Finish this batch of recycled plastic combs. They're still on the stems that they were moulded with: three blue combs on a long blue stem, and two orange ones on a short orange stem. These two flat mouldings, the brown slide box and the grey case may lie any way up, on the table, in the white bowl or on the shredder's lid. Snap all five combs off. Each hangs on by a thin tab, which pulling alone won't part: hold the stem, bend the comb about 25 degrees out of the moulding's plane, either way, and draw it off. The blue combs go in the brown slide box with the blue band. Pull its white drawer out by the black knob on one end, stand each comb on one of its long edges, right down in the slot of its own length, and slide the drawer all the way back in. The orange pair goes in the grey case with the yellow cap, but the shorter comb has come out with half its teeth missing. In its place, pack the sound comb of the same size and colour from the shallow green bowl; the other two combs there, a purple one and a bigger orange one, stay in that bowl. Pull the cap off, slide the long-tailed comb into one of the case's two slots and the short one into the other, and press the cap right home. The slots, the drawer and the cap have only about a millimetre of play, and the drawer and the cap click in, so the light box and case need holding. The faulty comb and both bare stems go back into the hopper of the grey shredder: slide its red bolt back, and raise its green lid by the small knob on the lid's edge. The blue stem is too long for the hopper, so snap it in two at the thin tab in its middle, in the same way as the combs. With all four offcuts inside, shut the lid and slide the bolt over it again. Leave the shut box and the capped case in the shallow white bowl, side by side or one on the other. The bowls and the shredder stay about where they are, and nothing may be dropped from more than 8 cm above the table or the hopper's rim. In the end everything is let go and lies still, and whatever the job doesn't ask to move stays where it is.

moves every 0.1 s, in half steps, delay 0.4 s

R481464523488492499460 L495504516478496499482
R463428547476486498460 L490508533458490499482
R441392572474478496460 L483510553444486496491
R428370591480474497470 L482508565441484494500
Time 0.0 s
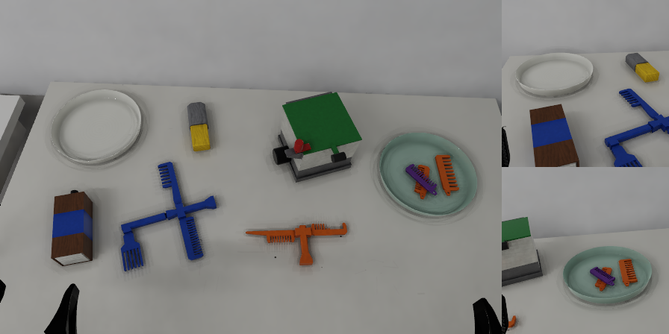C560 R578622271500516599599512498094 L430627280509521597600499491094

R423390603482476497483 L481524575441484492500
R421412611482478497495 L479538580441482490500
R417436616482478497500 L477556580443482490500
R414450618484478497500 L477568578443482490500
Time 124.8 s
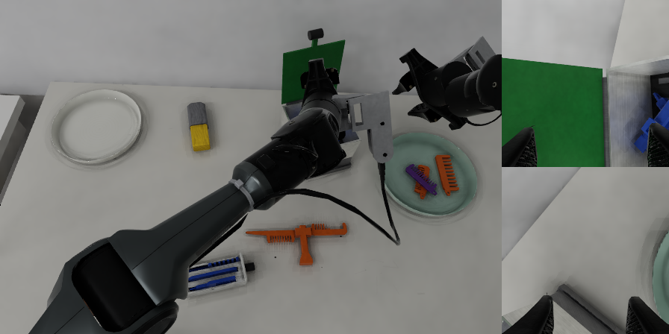C560 R566635360481587545565546439043 L528622356526559577519575437068

R417474455513436487500 L395546429458508499500
R415478454513438489500 L409562424456506497500
R417482451513440491500 L419572421456506497500
R412486446514440493500 L424580413456506495500
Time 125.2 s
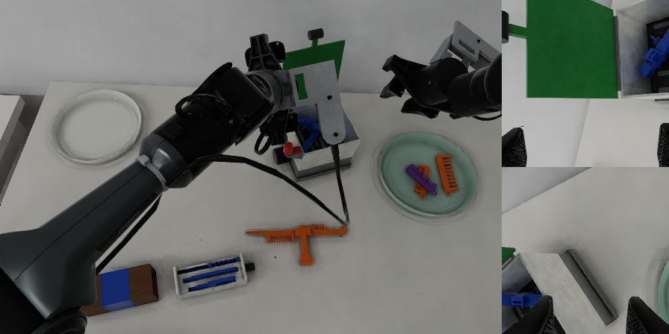C560 R558630356475587544586540469043 L507613349528569567519564426075

R410488442514440495500 L426588407456506495500
R406490438516438495500 L429590400453506491500
R403492434516436497500 L433592396453504489500
R403498430514436499500 L439592390455504485500
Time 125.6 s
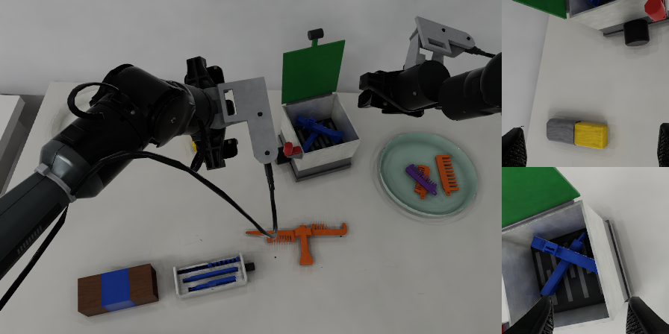C560 R547626350468585541594533505043 L487618337528581551517548414075

R405502426514436501500 L442592386455504483500
R407506420512436501500 L446590381459502481500
R406508418512436503500 L448588379461502479500
R410514416510438505500 L454584387468500478500
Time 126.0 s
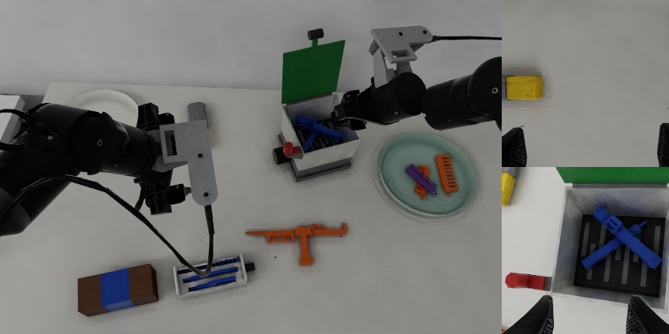C560 R535624342459584537587524542043 L471627321529589535515532406075

R414516415509440507500 L461578394474498478500
R418524409507440510500 L470568414481496479500
R418528405507438510500 L477558431485496481500
R421534399507436512500 L493546456487496483500
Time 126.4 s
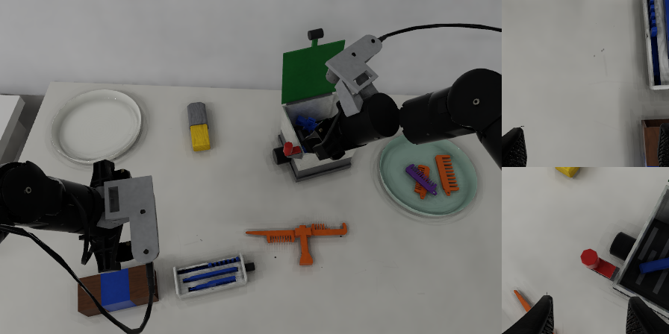C560 R522624332451582530567513573043 L456636302533591523515519403075

R423538397507436514500 L506538472485496483500
R431542396503438514500 L519530485483496483500
R435546398501440516500 L525528488481496481500
R443550402497446516500 L527526490479496481500
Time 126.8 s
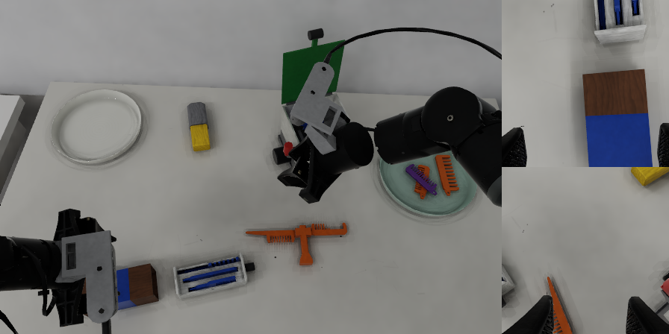C560 R512628321443580520537503593043 L446643290535591524516519403075

R450554405493450516500 L529528488479494481500
R459546419489460515500 L529528488479494481500
R465534430485470513500 L529528488477494481500
R474518446481484511500 L525524490479496483500
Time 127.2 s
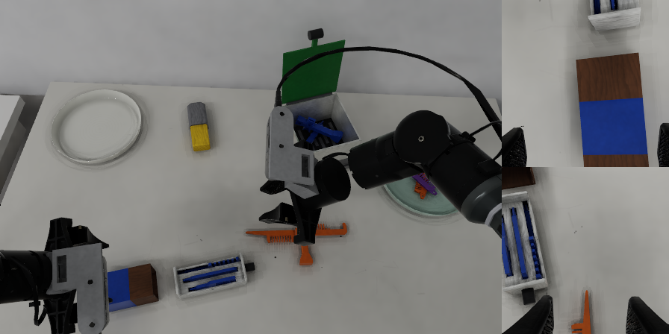C560 R503634309437577509502490599043 L444644288535590526515522404075

R479508453477492512500 L520520493483496487500
R483504459475496510500 L514512493489498491500
R483502461475498510500 L510508493492500495500
R484502463473498510500 L506504494494502496500
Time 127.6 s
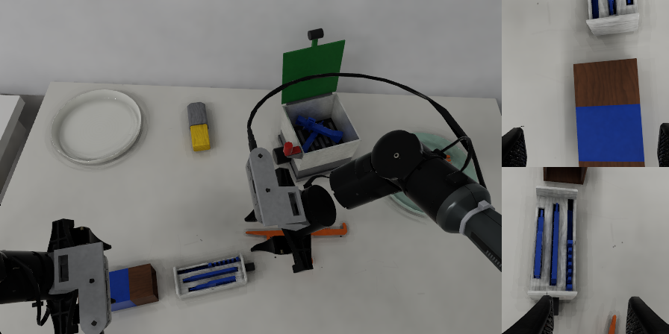C560 R499641302435576500481483597043 L445645288537590524517519403075

R484502463473498510500 L504502496
R486500467476498508500
R490498475484500505500
R493498484490500505500
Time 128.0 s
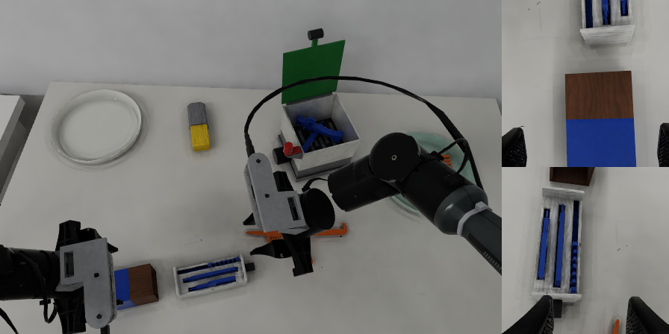C560 R499642301434575499479483596043 L447647288540589520519513403075

R497498492
R500496496
hold
hold
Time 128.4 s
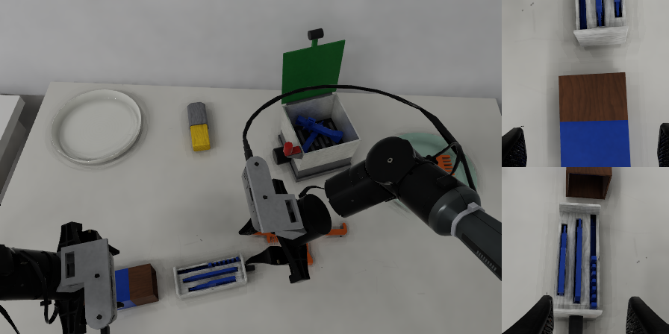C560 R497642297432573492479491597043 L448647287541589519519512402075

hold
hold
R508526503500500494500 L478512497494498506500
R514550505497500488500 L456526495489498513500
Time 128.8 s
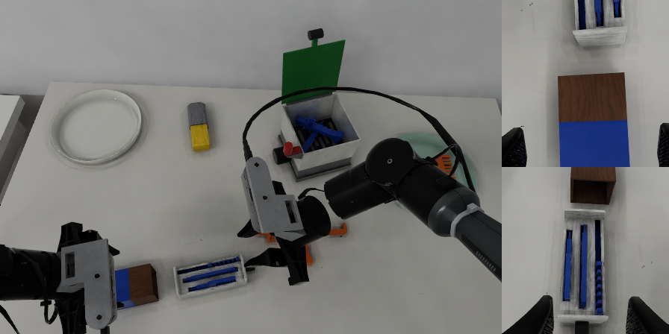C560 R497642296431572491479492598043 L448647287541589518519511402075

R521572509495500484500 L439538492483498517500
R525582512497500482500 L433542488481500519500
R525574512499500484500 L441536488485502517500
R523560511501500486500 L451528489487502515500
R517538509501500490500 L469516492493504511500
R513522507503500492500 L482508493496504506500
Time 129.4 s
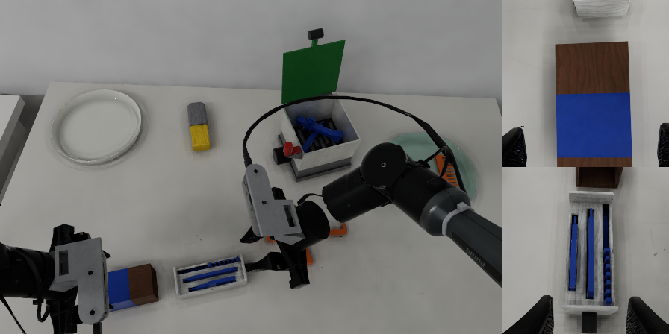C560 R498649296434574488479497598043 L442651286536592513520506402075

R510512505504500496500 L490504495
R508508505 L492504495
R508508505 L494502494
R506506506 L494502494
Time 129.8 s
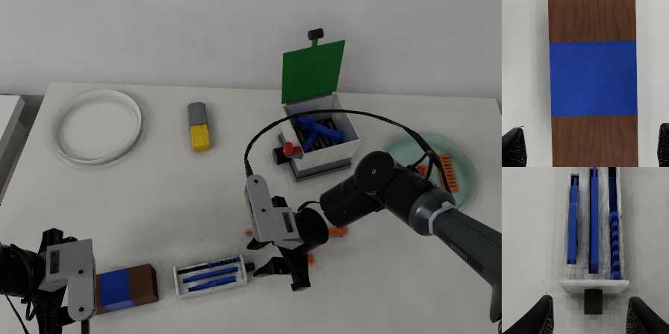C560 R500657297438578487479500598043 L435655286531595508520501402075

R506506504 L496504494
R504508502 L496504496
R500516500 L498514496
R498524500 L500524498
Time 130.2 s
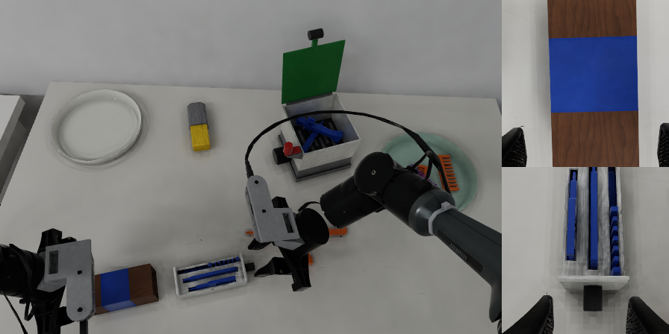C560 R501658297439578487480500598043 L435656286531595507520501402075

R494530498 L500530498
R490530497 L500532498
R486524497 L502528498
R486514495 L504522498
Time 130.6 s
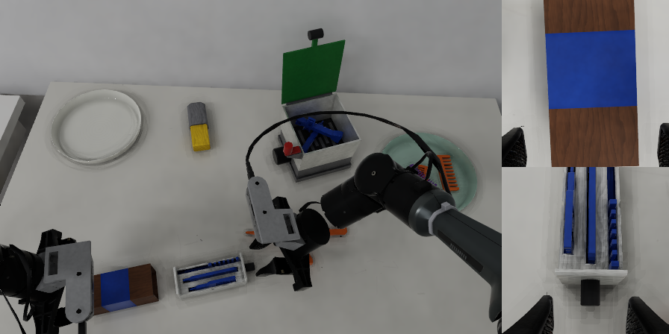C560 R501659297440579488479499598043 L434656285530595507519501402075

R484510495 L504520498
R482510493 L504520496
R480510493 L504520496
R480510493 L504522496
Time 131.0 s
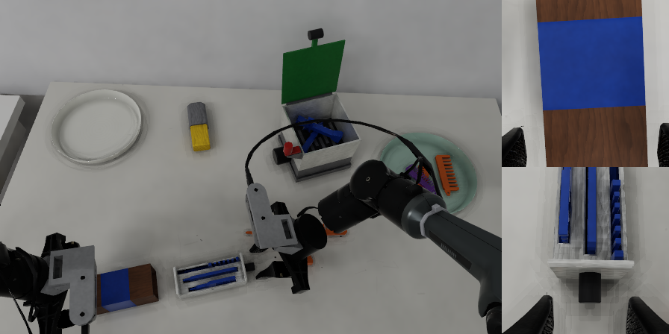C560 R501664298440580488479499598043 L434660285529595506518501402075

R484504493 L504516496
R488500495 L504512496
R490496497 L504506496
R492496497 L504506494
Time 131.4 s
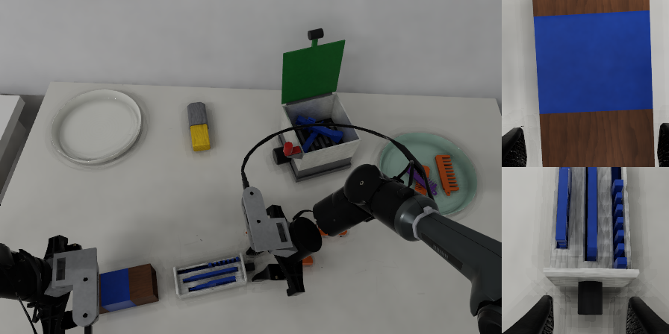C560 R500666297440580488479499598043 L434663286529595506518501402075

R492496495 L504506494
R492496497 L504506494
R494496496 L502504496
R496498498
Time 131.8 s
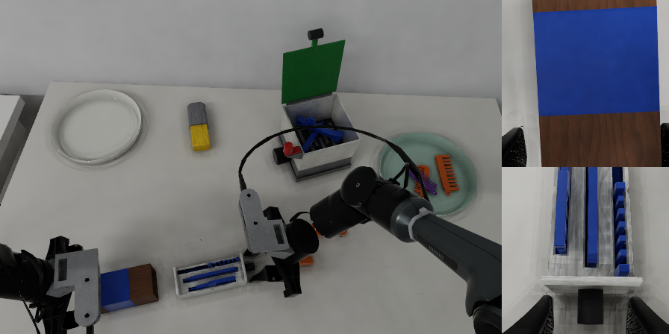C560 R499667297440579488479499598043 L434664286529595507518501402075

hold
hold
hold
hold
